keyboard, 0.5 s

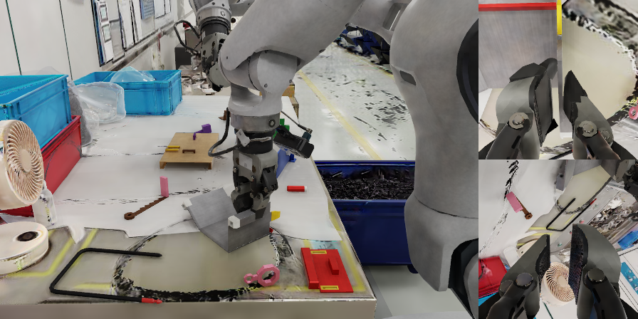R -45 193 897, 8 78 -63, 59 -55 -60, 14. L 26 342 611, 1 100 0, 62 0 -79, 3. Camera 400, 0 38 93, 100 0 0

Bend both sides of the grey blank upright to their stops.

R> f11 s11 i9 e9 j4 L> r1 z12
